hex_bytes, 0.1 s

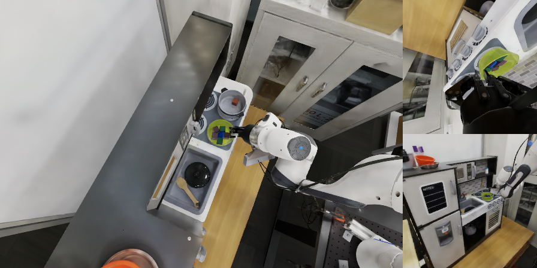R 142 792 275, -36 82 45, -93 -27 -25, 22. Camera 841, 0 95 30, 100 0 0

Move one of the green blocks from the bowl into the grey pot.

8018257538277EC802BB0
